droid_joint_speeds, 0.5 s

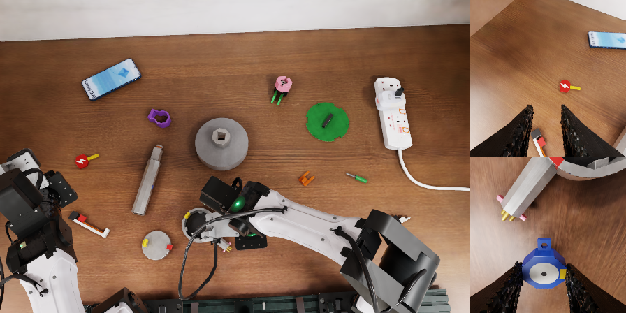R joints 54 102 62 -52 0 -38, 174 -5 38, -1 -1 -100, 100 4 -1, 39. L joints 31 59 38 -19 1 0, 275 413 176, 66 39 -65, 51 -86 0, 31. Camera 33 24 906, 35 0 -94, -4 -100 -1

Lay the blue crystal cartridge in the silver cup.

[0.11, 0.31, 0.55, -0.29, 0.01, -0.59, 0.72, 0.00, 0.00, 0.00, 0.00, 0.00, 0.00, 0.67]
